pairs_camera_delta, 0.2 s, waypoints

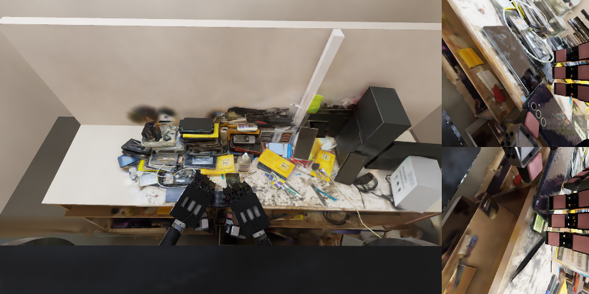R 40 264 910, -93 -7 37, 31 -71 63, 60, tips -27 91 161, -16 150 176, -20 173 153, -26 193 127. L -83 236 926, 78 14 61, 25 82 -51, 79, tips -28 -96 158, -8 -181 188, -14 -201 161, -14 -218 131. Base. Camera 926, 0 -55 -83

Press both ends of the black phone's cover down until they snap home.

R: position x=+1 y=+1 z=+2 rotation rx=+0.0 ry=+0.0 rz=+0.1 grip=-1 thumb thumb_x=+0 thumb_y=+0 thumb_z=+0 index index_x=+2 index_y=+0 index_z=+0 middle middle_x=+2 middle_y=+0 middle_z=+0 ring ring_x=+1 ring_y=+1 ring_z=+1 | L: grip=-1 thumb thumb_x=-1 thumb_y=+0 thumb_z=+0 index index_x=-1 index_y=+0 index_z=+0 middle middle_x=+0 middle_y=+0 middle_z=+0 ring ring_x=+1 ring_y=-1 ring_z=+0 | base forward=+0 left=+0 turn_left=+0.0
